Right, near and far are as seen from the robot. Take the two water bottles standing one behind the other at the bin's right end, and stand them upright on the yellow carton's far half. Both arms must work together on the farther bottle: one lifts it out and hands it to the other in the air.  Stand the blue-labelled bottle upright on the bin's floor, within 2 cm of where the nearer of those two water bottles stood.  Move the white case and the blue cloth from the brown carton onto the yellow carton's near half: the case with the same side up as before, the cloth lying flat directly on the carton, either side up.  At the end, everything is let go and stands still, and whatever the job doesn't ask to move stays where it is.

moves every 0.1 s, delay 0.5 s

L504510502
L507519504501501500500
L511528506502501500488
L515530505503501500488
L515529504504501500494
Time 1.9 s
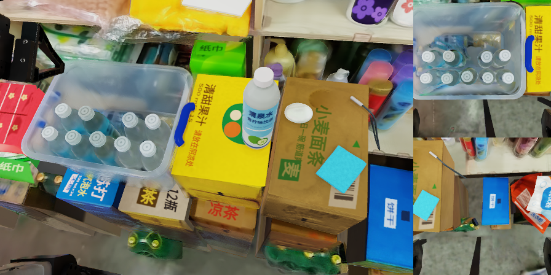C562 R604571283511588546598499480098 L431573318510589545598500480098

L514531504503500500491
L514532505503500500491
L514532505503500500500
L514532505503500500491
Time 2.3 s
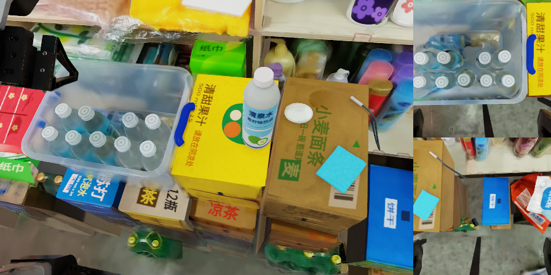C562 R604571283511588546598499480098 L434583321511589544598499478087

L514532505504500500491
L513531505504499500500
L513532505503499500491
L514532506503500500491
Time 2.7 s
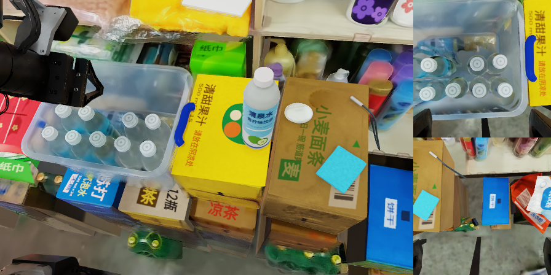C562 R604571283511588546598499480098 L439597324513588546597498476078

L514534507
L513536506500500501492
L511532505500499501492
L509526504501499501500
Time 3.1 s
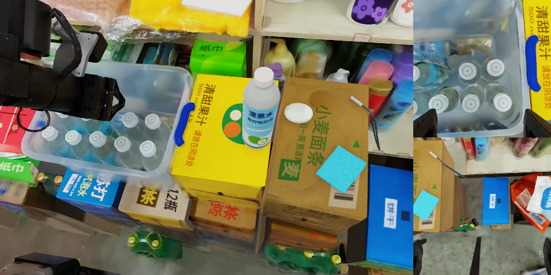C562 R604571283511588546598499480098 L444609326514586548597499475065

L507520504
L506516504
L505511503
L504509503501500500500
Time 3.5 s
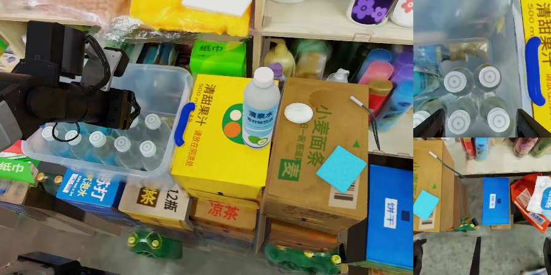C562 R604571283511588546598499480098 L448621328515585550596499473054

L504507503
L504508502
L505509502
L505509502
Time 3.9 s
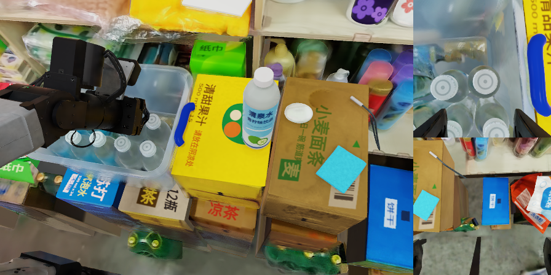C562 R604571283511588546598499480098 L450627329515585550596499473054

L505508502
L504505502
L503502502
L502501502
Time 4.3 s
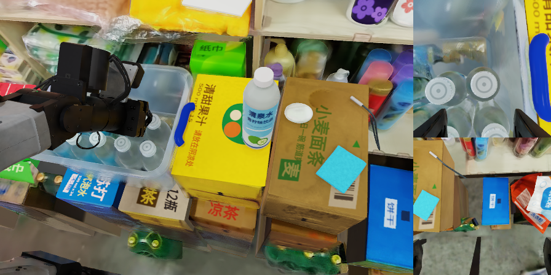C562 R604571283511588546598499480098 L451630330515585551596499473054

L502500502
L502500502
L501500501
hold
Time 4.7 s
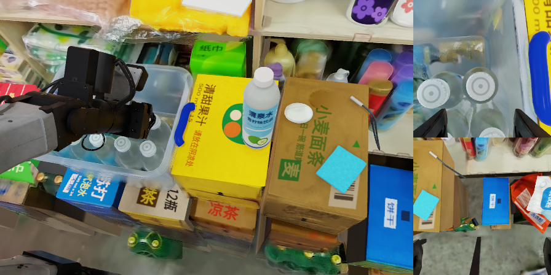C562 R604571283511588546598499480098 L452631330516585550596498473054

hold
hold
hold
L501512505
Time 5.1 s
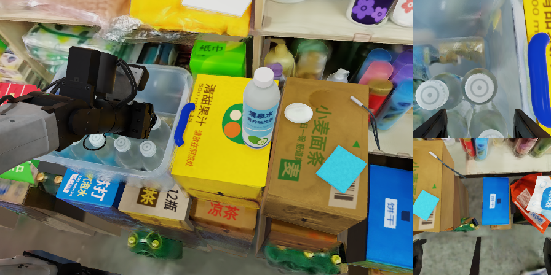C562 R604571283511588546598499480098 L452632330515585551596499473054

L503524511
L502536511
L502540509
R493504507503496502500 L501535507
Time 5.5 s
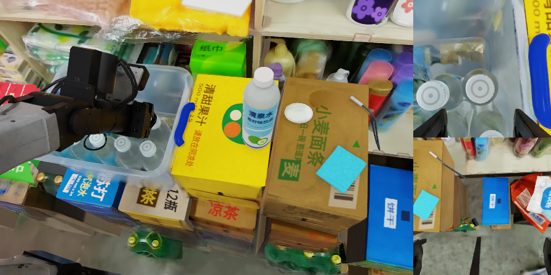C562 R604571283511588546598499480098 L452631331515585551596499473054

R486509515506492504500 L500530504
R475513522509486506500 L499517501
R467512525512483508500 L499507499
R471506517510486507500
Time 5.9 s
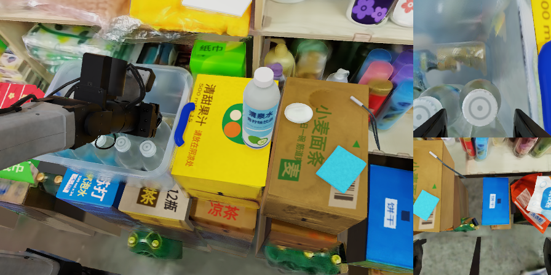C562 R604571283511588547598499480098 L454643336515584552596499473054

R470506517510485508500
R467507521512483509500
R471505516510486508500
R469506516509484508500
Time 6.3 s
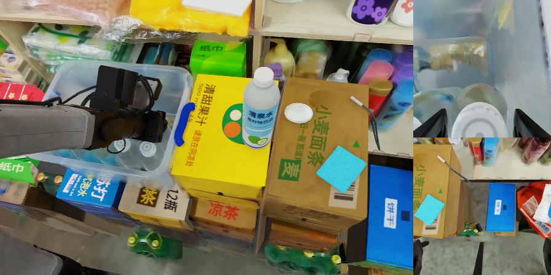C562 R599577291501584554599504491098 L454649336515585551596499473054

R467506521512483508500
R471505516510485507500
R469508515509484509500 L499500501501500500460
R467508520511483509500 L499500501501500500460
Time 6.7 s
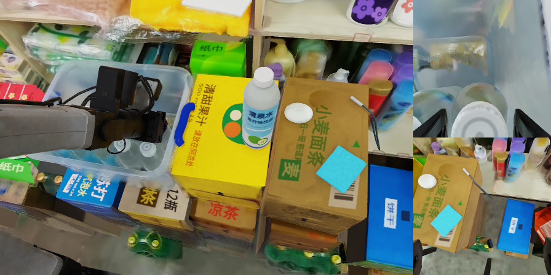C562 R593581297489580560599511504098 L454649336515585551596499473054

R471507516508485508500 L499500500500500500461
R469512516507484509500 L500500500500500500462
R468512521509483509500 L500500500500500500463
R471511515506485508500
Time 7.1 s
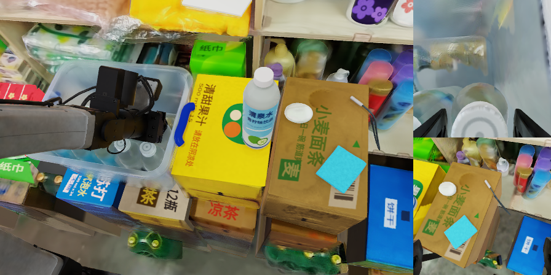C562 R585584305475570567597515520098 L454649336515585551596499473039

R470514515506484509500
R468512519509482510500
R472511514507485508500
R469514513505484509500 L505492508503500500490
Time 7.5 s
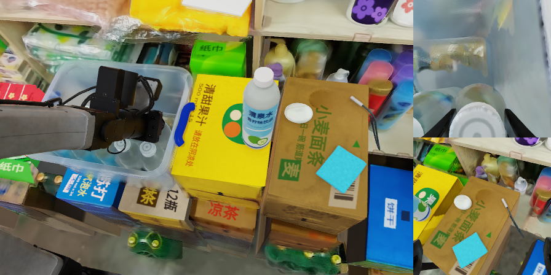C562 R578587311463561570592517534098 L454649336515584551596499473038

R467511517509482509500 L511484517505500499490
R472510513506485508500 L510484518505500499490
R474514509504485508500 L512470522506500499490
R474509511506485508500 L514456526507500498490
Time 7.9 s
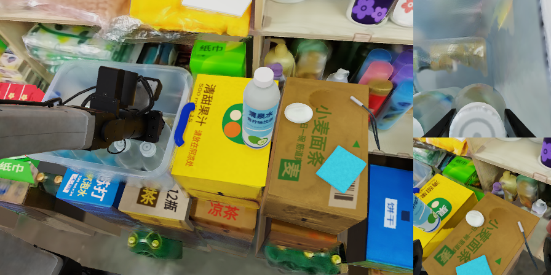C562 R571592318449553568585520549098 L454649336515584551596499473038

R472511513507484508500 L516442531509500497490
R471513512506484508500 L515429534512499496490
R478508506504488506500 L514434533515499495490
R479507506503488506500 L513428531516499495490
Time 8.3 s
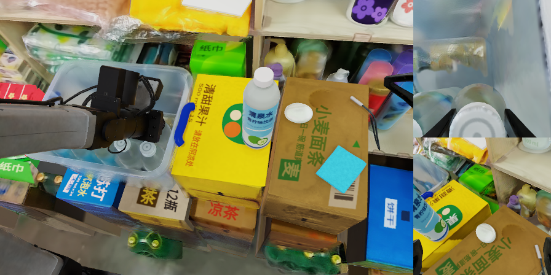C562 R564596325437543565577520561098 L454649336514585550596500473038

R478505510506487507500 L511426527513499496490
R481504509505489506500 L510433524512500496490
R480502511505488506500 L511427526514500495490
R478497515508487507500 L511421525513500496490
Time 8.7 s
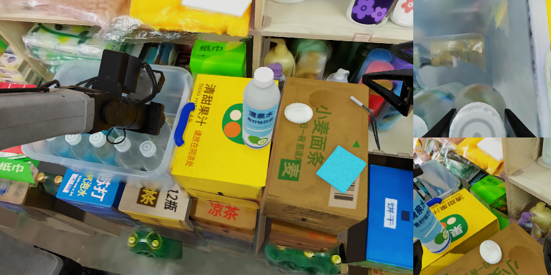C562 R558600330427535559567519572098 L455642338513587547596500473038

R482495512506489506500 L509430522512500496490
R481498511504489506500 L510426523514500495490
R485493509505491505500 L509435520513500496490
R481495514506489506500 L508429517512500496490
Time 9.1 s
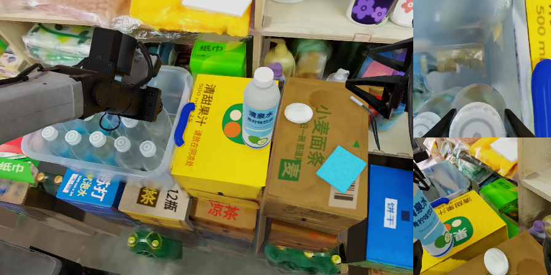C562 R552605334419527553558517580098 L456631340513588546596500473038

R479499515506488507500 L508422517512500496490
R483498512504490506500 L508429517513500496490
R482501511503489506500 L508425517514500495490
R486495509504491505500 L507435513512500496490
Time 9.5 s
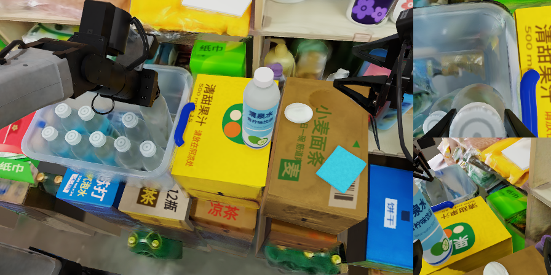C562 R548607338414521547550514585098 L457622342513588545596500473038

R482497512505489505500 L506430512511500496490
R479501513505487506500 L506424513511500496490
R476503517507486507500 L507418513511500496490
R480504510503488506500 L507432514511500496490
